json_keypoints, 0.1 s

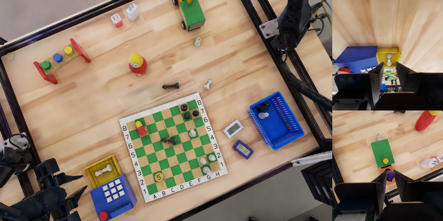R 273 -234 121, -34 18 -92, 37 93 5, 17. L -136 295 75, 2 -50 -87, 100 1 1, 27. Camera -115 16 704, 10 -5 -99, -42 -91 0
{"right": {"points": [313.8, -256.0, 231.7, 265.9, -251.3, 120.2, 279.8, -216.7, 121.9]}, "left": {"points": [-137.9, 354.3, 179.4, -112.5, 295.2, 75.4, -159.3, 294.5, 74.9]}}

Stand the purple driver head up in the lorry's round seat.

{"right": {"points": [316.6, -254.7, 222.5, 268.8, -244.6, 112.3, 277.5, -222.9, 113.0]}, "left": {"points": [-137.8, 354.2, 179.5, -113.2, 295.1, 75.6, -158.6, 294.4, 75.0]}}
